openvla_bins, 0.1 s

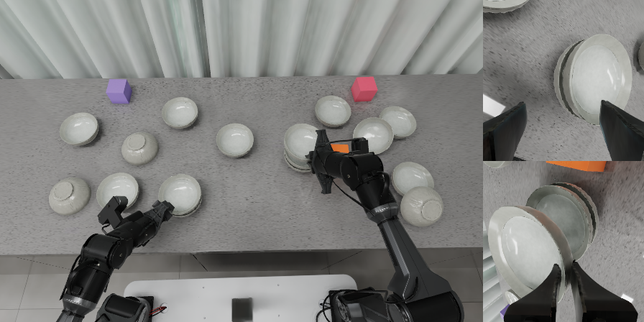R 187 -3 799, -20 -7 98, 14 98 10, 10. L -212 145 778, 20 -14 97, 67 -70 -24, 69. Camera 850, 0 -44 -90

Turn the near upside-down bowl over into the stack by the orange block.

128 128 128 128 127 128 0 129 128 128 127 129 128 176
